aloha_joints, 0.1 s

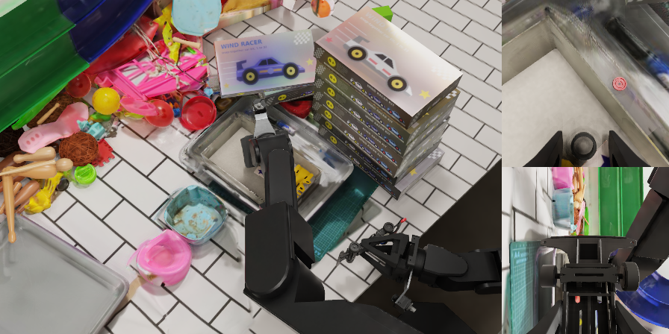R joints 9 22 48 -108 82 -4 20, 299 -6 85, 86 50 0, 0 0 100, 36. L joints 59 -2 -75 45 61 11 -41, 631 -35 39, 50 -30 -81, -50 -86 1, 33. Camera 122 459 1151, 38 -34 -86, -67 -74 0
[1.023, -0.038, -1.301, 0.781, 1.073, 0.199, -0.721, 0.33, 0.151, 0.381, 0.833, -1.885, 1.433, -0.069, 0.353, 0.36]

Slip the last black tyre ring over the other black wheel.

[1.018, -0.025, -1.313, 0.746, 1.064, 0.185, -0.709, 0.34, 0.149, 0.379, 0.831, -1.893, 1.429, -0.060, 0.354, 0.00]
